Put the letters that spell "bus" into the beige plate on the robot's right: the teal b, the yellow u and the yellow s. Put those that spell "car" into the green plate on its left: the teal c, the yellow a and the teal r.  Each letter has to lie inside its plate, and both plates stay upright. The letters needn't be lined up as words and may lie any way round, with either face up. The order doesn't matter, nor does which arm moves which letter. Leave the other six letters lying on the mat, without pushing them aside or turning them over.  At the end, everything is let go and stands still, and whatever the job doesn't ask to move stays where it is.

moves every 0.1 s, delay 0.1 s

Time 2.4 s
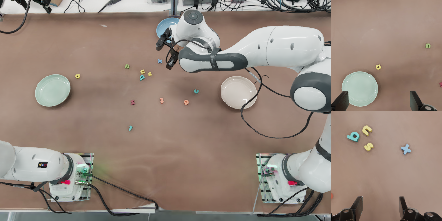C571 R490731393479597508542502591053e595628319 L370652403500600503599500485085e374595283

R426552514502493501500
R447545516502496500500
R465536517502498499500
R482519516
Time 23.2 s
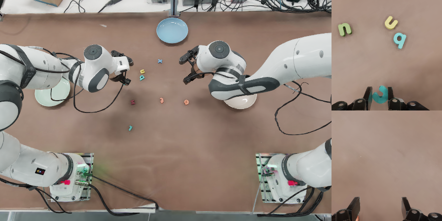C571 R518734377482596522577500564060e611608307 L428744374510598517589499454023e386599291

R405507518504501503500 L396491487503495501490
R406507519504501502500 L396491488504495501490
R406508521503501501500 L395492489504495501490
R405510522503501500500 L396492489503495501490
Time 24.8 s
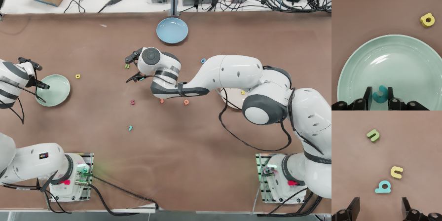C571 R460745386478593528578500563060e577650317 L325752370510597521593499463023e362601295

R502502499 L494518497
R502501499 L494512495
R501501499 L493507494
R500501498 L493504493
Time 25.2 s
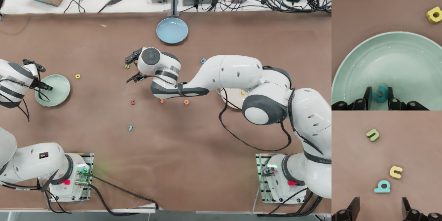C571 R460746387478593528578499563060e576650316 L325756371510597520593498463023e361603299

R500501498 L493503493
R500501498 L493503492
R500501498 L494503492
L494503492
L495503491500498502520
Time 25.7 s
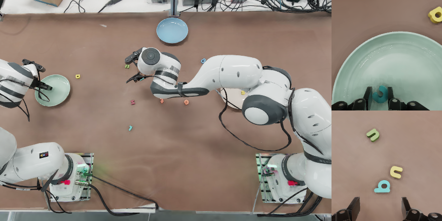C571 R460746387478593528578500563060e576650316 L324756371509597521593500463023e361603300

L498503492500499501520
L500502493500499501520
L501500496500500500512
L501499499
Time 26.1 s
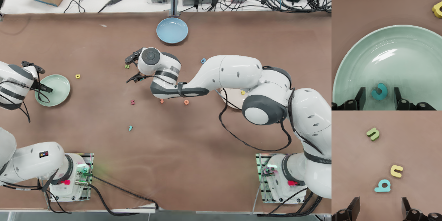C571 R460746386478594527578500563060e576650316 L323757369508598521593500464043e360603300

L501498500
L501498501
L501498501
L501498501
L500498500
L500498500
L500498500
L501498501
L501498501
L501498501
L501490501499496500509
L501482501498493501508
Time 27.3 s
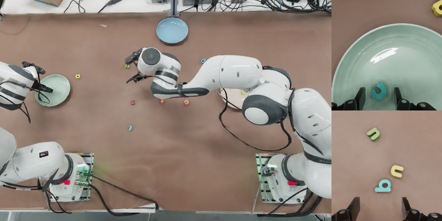C571 R460746386478594527578500563060e576650316 L323757369508597521594500465043e361603299

L509469505495487501508
L513469503494487501500
L522461504493484501500
L520468500494487501500
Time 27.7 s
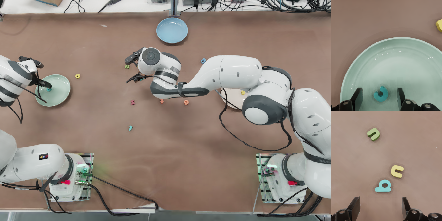C571 R460746386478594527578500563060e576650316 L325748373504598518597501477051e364600295

L533472507492483501500
L529482505493486501500
L544482515490480501500
L555486526489477501500
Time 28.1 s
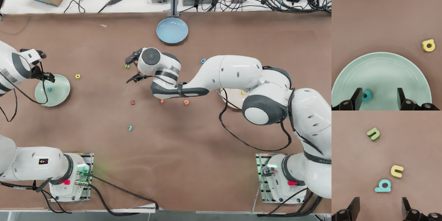C571 R460746386478594527578500563060e576650316 L336740376502599513600499493051e368598289

L565488536487474502500
L564500541489479502500
L558516542491484503500
L533531531493490504500
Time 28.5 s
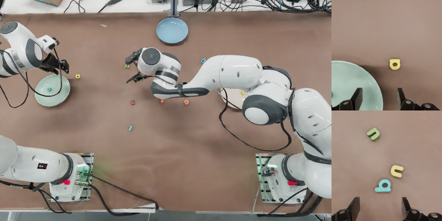C571 R460746386478594527578500563060e577650316 L358735387503600505599496515051e372598292

L512539521494494504500
L498533513495496504500
L493522510497497503500
L494512509499497502500
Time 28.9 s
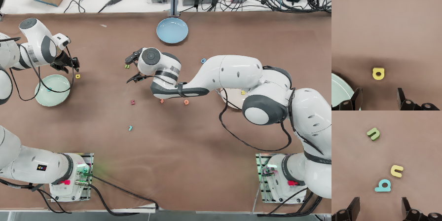C571 R460746386478594527578500563060e577650316 L362743390501600500598499518051e375602300

L495507508500497502500
L496506507500497502500
L496506507500498502500
L496507506
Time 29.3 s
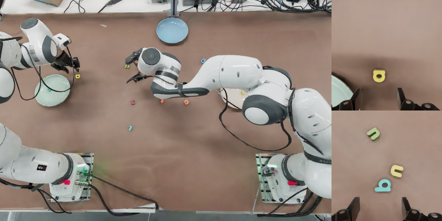C571 R460746386478594527578500563060e577650316 L362743391501600500598499520051e376603301

L496507505
L497506503
L498503502
hold
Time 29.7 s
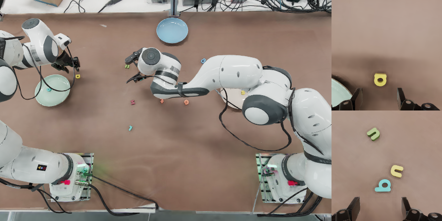C571 R460746386478594527578500563060e577650316 L361745392500600500598500521051e376604303

L500498500
L500497499
L500498498
L500498498
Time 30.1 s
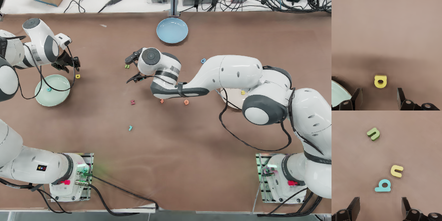C571 R460746386478594527578500563060e577650316 L361745393500600500598500520051e376604304

L500498498
L499498498
L499498498
L500498498
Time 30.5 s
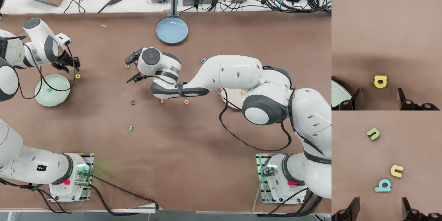C571 R460746386478594527578500563060e577650316 L361745393499600500598500520051e376604304

L500498498
L501498498
L501498498
R499506503 L500505501500501500500
R497512506 L499511504500502500500
R494522509499500500500 L499523506500504500500
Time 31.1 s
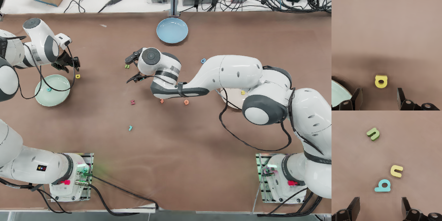C571 R460747387478594527578500563060e576651317 L361746393499600500598501520051e376605305

R490531513 L498535508500507500500
R487531514 L499538508500507500500
R486529514 L500537507499505499500
R486522511 L501529507499503498500
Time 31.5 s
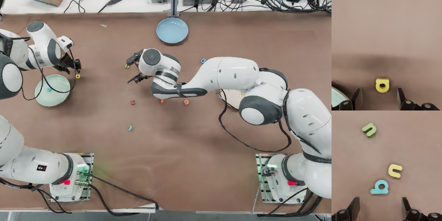C571 R460753389478594526578501563060e575656317 L360752392497600500599503516051e377607307

R487515508 L501522508500502498500
R488510507 L502516508501501497500
R490508506 L502514507501501497500
R492508506 L503513505501501497500
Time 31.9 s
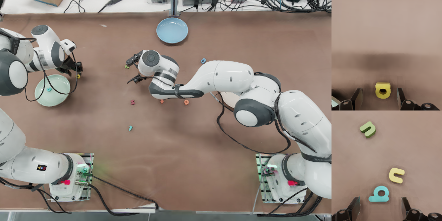C571 R458757390478594526578501563060e574662317 L360756393497600499599503515051e377609310

R493509505 L503514503501501497500
R493508504 L504514502501501497500
R494507503 L504514500500501497500
R494505503 L504513500500501496500
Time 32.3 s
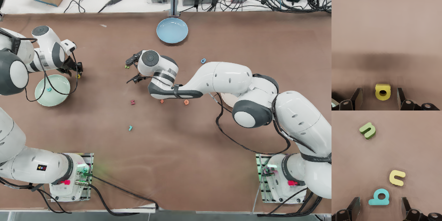C571 R458758391477594526578501563060e573664317 L360757393496600499599504514051e377609311

R495504503 L503511500501500496500
R495504503 L503510501501500496500
R496505502 L503510501501500497500
R495503503 L504510501501501497500
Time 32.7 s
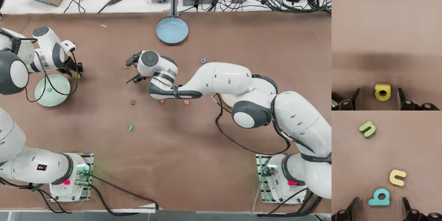C571 R458759390479594526577500563060e573666317 L360757393497600499599503514051e377609311

R494499505 L504510501501501497500
R495493507501500501460 L503509500
R498491507501500500460 L501506500
R499492504500500500460 L500503501500500499460
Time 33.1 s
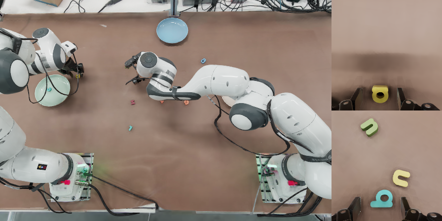C571 R456760391478594526577500563043e572669316 L361760392499600500599501514051e377610312

R500495502500500500460 L500499501500500500460
R501491497500500500470 L500497502500500500460
R503487495500500500470 L501496502500500500466
R509472490500500500470 L500494506500500500477
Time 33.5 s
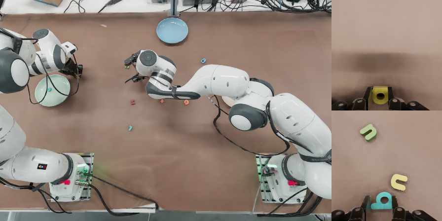C571 R456758392478594526577500563031e572668316 L361760392499600500599501514023e376610313

R516458485 L500493509500500500477
R526455481 L500489508500500500477
R538457479 L500486505
R537471482498502499490 L498473500
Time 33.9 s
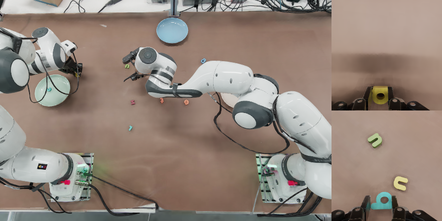C571 R457746390477593527576500565031e574657317 L361758395499600502599500514023e376610312

R532485484498502499490 L497460496
R524495486 L492454491
R516500487 L487453486
R512501488 L487465484497500501490
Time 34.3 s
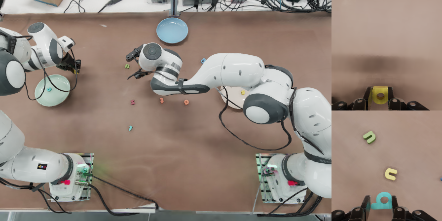C571 R462744389478594526576499565031e578649317 L360750397501600502599499514023e376608309

R510499490 L490479483497501502490
R511499490 L493489484497501502490
R513504488 L495495486497501502490
R512511486498500497490 L495495487497501502490
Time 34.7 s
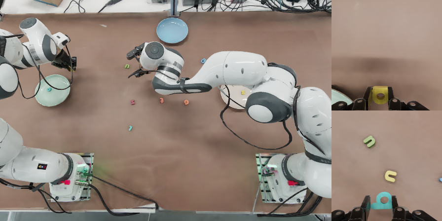C571 R462739390476593527578502563031e579646317 L359746395502600502599498515023e375605305

R509517486499499496490 L495494489497501502490
R506518490499499497490 L496493491498501502490
R502513496 L498493493
R500506500 L500495496
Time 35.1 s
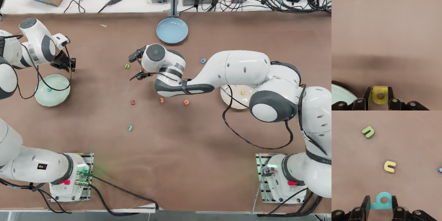C571 R465743385478594525578501563031e580643317 L357745393500600500599500513023e375604304

R498501503 L502497497
R497500504 L502500499
R497500504
R497500504 L500502501
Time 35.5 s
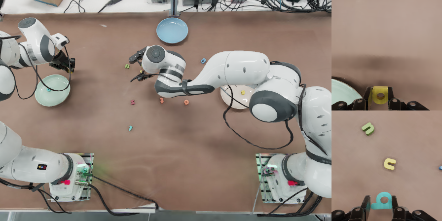C571 R465744385479594526577500563031e580643317 L358744392500600500599500514023e375603303

R497500504 L499502502
R497500503 L498502502
R497501503 L499502502
R498502502 L499502502
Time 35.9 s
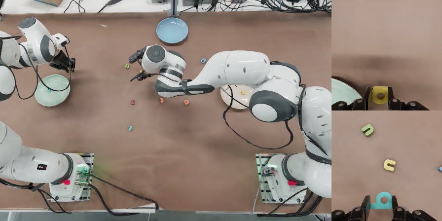C571 R465743386478594526578500563031e580644317 L358744392500600500599500514023e375603303

R498502501 L499502502
R499501500 L499502502
L499502502
L499502502
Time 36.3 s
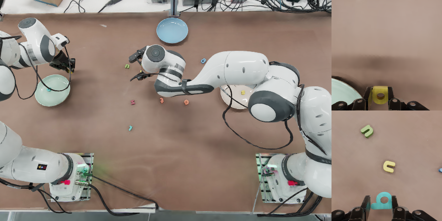C571 R465744387478594526578501563031e579645317 L358744392500600500599500514023e375603303

R499499498 L499502502
R500499498 L499502502
L499502502
L499502502
L499501503
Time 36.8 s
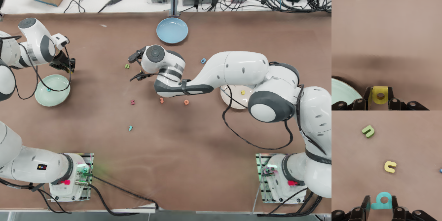C571 R464744386478594526578501563031e579645317 L358744392500600500599500514023e375604303

L500501503
L500500503
L500500503
L500500503
hold
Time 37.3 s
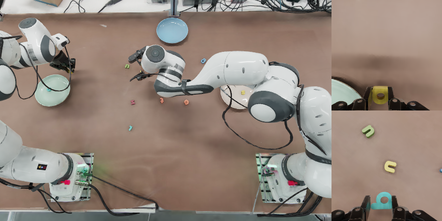C571 R464744386478594526578501563031e579645317 L358745392500600500599500514023e375604303

hold
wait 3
R509499499 L493498494
R517499498 L486497490
R541498494 L466498475
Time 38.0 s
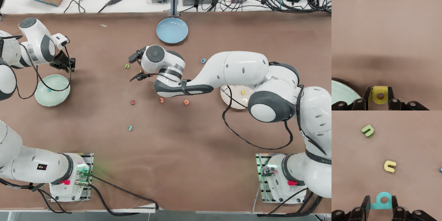C571 R465744386478594526578500563031e581643317 L357745392499600500599501514023e374604303

R563498491 L448498461
R586496487 L441509452
R602494482 L443516449
R610493478 L465521460
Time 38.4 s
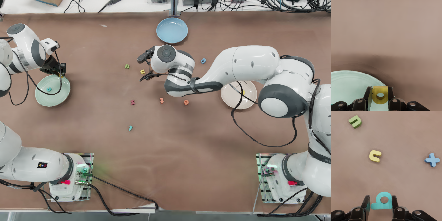C571 R485744387478594526577500564031e591630317 L337750381498600499599502514023e370604303

R612492474 L486522473
R611492472 L501519486
R609492472 L508516494
R607492473 L509513497
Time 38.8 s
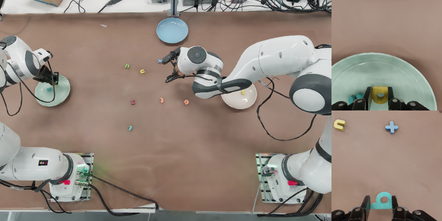C571 R511744384479594526578500563031e603617314 L333754377497600499599503514023e368604304

R605491475 L508511497
R604491476 L507507497
R602490477 L506503498501499497490
R599490476 L505501498501499497490
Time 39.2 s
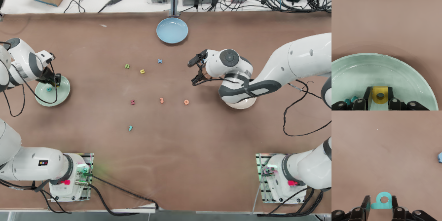C571 R542744381479594526577499564031e617606307 L334757376497600499599503513023e368605305

R598490476 L505500498501499497490
R597495477 L505500498501500497490
R597500479 L505500498501500497490
R587512482 L504500498501500498519
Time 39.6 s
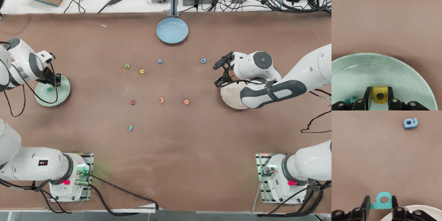C571 R570743376478595524577501564031e629600302 L334757376498600499599502514023e368606306

R576523486502502500490 L503500498501500499519
R552527490502502501490 L502499498501500499519
R527526494 L502499497500500500511
R507521497 L501499497
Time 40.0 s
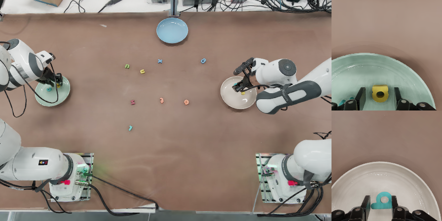C571 R590750373480595525577500564031e634600301 L335757376500600500599500514042e368606306

R499517500 L501498498
R498512502 L501498499
R500508504 L501498500
R502505506502502501490 L501498500
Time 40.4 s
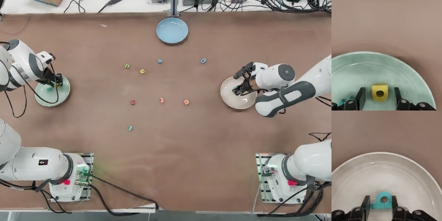C571 R589755371479595524576501564031e633602305 L335757376500600500599500514042e368606306

R503502507502502501490 L501498499
R503501507502502501490 L501498499
R503500507502502501490 L501498499
R503500507502502501490 L501498500
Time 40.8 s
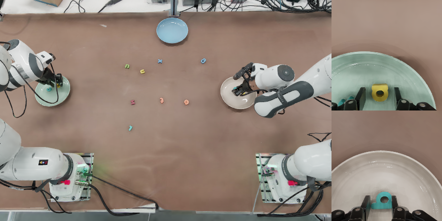C571 R590755372479595524577501564031e632602306 L335757376500600500599500514042e368605305

R502501506 L500498500
R500501503501501501520
R500501502501500500520
R499501501501500500520
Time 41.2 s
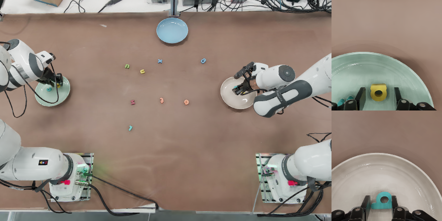C571 R590756373478594526578501563037e632603307 L336757376500600500599500513042e368605305

R500500500500500500513
hold
hold
hold
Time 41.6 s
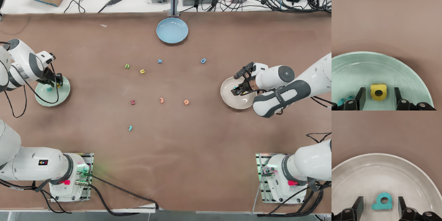C571 R590756373478594526577500563051e632603307 L336757376499600500599501514042e368605305

R499490500500499500505 L499491499500503500511
R498481500500499500505 L500483499500507500511
R482465504501497500500 L514465491500516499510
R468452507501496500500 L529451481499524499500
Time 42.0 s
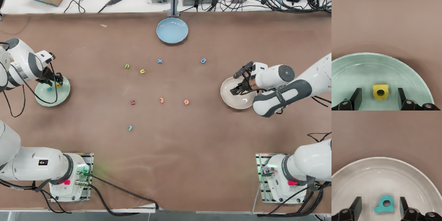C571 R587753374475593526576502565055e633602306 L335754376498600500600502508053e368603301

R447453512502495499500 L553451466499534498500
R432461515502494498500 L570456455500541498500
R417475517503492498500 L581470446500548497500
R408485518503491500500 L585481443499553497500
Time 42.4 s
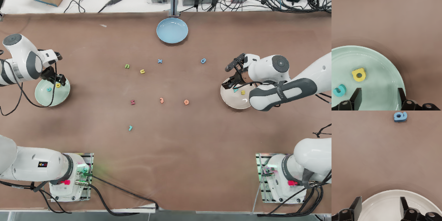C571 R567741378472592526571502570055e632601302 L352742368498600500596502471053e371596285

R406494520503490501500 L585488443499558498500
R407501522502490502500 L582491445499561499500
R408507525501490502500 L581492448500562499500
R408509528501490502500 L579492450501563499500
